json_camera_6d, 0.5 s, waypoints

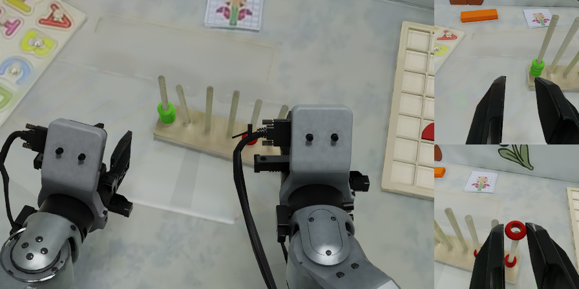R 87 -23 638, 1 -70 71, 100 1 0, 17. L -108 -9 668, 27 -67 70, 95 28 -10, 26. Camera 711, 0 -35 -94
{"right": {"position": [0.087, -0.023, 0.638], "rotation": [0.010, -0.711, -0.703, 1.000, 0.014, 0.001], "gripper": 0.017}, "left": {"position": [-0.108, -0.009, 0.668], "rotation": [0.130, -0.690, -0.712, 0.955, 0.281, -0.098], "gripper": 0.026}}

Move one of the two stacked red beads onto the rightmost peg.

{"right": {"position": [0.088, -0.021, 0.640], "rotation": [0.011, -0.712, -0.702, 1.000, 0.024, -0.009], "gripper": 0.003}, "left": {"position": [-0.108, -0.009, 0.668], "rotation": [0.130, -0.690, -0.712, 0.955, 0.281, -0.098], "gripper": 0.025}}
